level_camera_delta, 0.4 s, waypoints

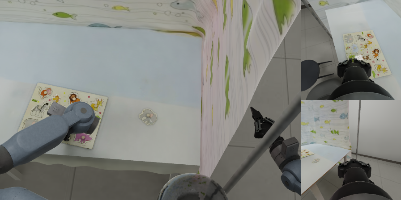R 361 1308 555, -33 31 89, 94 1 34, 0. L -317 1398 499, -34 93 16, 42 -1 91, 11. Camera 1425, 0 91 41, 100 0 0

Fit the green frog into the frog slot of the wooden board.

R500500500500500500500 L501502498500500500489
